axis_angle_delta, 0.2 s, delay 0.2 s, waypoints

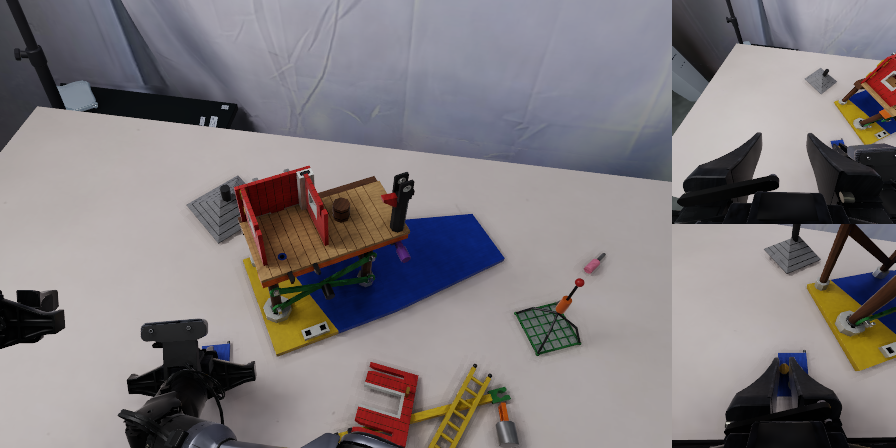R 254 183 25, 69 16 -71, 25 -97 2, 12. L 212 347 214, 70 11 -71, 16 -99 0, 58. Camera -16 -55 734, 60 10 -79, 16 -99 0

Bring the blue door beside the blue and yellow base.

right position: 0.1 0.0 0.0; rotation: -0.50 0.83 -0.25 0.4; gripper: 5.1
left position: 0.0 0.0 0.0; rotation: 0.33 0.37 -0.87 0.2; gripper: 5.8
